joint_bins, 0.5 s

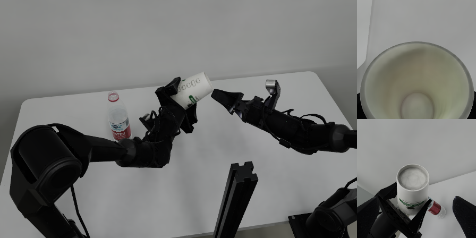R joints 28 72 -23 -27 -47 68, 278 -82 283, 68 73 -2, 46 -45 -77, 99. L joints -56 92 -40 -37 -52 -99, 326 13 263, 89 -46 -5, 30 47 83, 75. Camera -235 102 834, 64 -9 -77, -13 -99 0

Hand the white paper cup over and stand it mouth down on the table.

141 159 106 149 120 113 254 128 128 128 128 128 128 189
